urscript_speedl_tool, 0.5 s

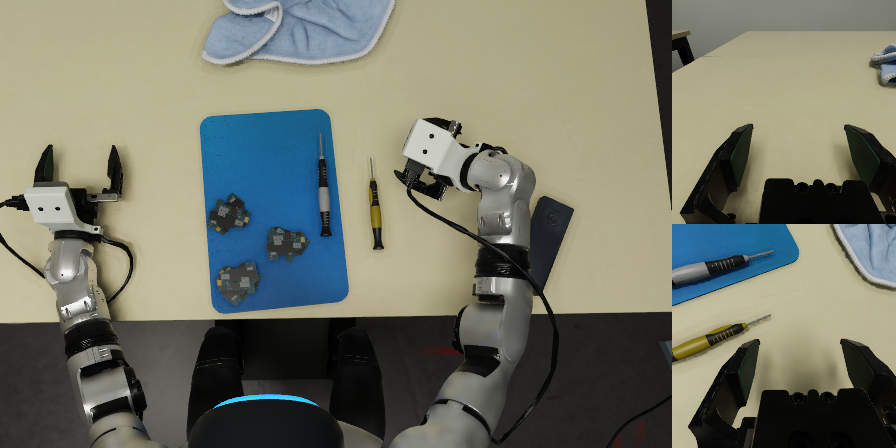R 179 784 256, -52 72 46, 37 -30 88, 70. L -291 822 248, -2 9 100, 100 -1 2, 82. Camera 855, 9 98 18, 100 -9 0

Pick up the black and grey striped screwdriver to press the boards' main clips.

speedl(in_tool([0.036, -0.027, 0.015, 0.31, -0.20, -0.61]), a=5) # right
rq_move(59) # right
speedl(in_tool([0.000, 0.000, 0.000, 0.00, 0.00, 0.00]), a=5) # left
rq_move(0) # left
